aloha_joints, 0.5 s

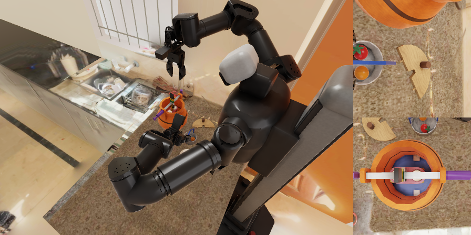R joints -127 -23 105 -97 -40 65 78, 465 -81 367, 0 -2 -100, 100 6 0, 55. L joints 81 107 50 -138 55 18 -10, 280 58 131, 11 -74 -66, -99 -14 -1, 39. Camera -93 565 987, 43 -50 -75, -76 -65 0
[1.418, 1.860, 0.874, -2.413, 0.957, 0.317, -0.168, 0.43, -2.215, -0.393, 1.839, -1.693, -0.694, 1.135, 1.367, 0.59]

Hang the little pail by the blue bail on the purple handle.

[1.400, 1.841, 0.848, -2.370, 0.900, 0.317, -0.275, 0.43, -2.215, -0.393, 1.839, -1.693, -0.694, 1.135, 1.367, 0.60]
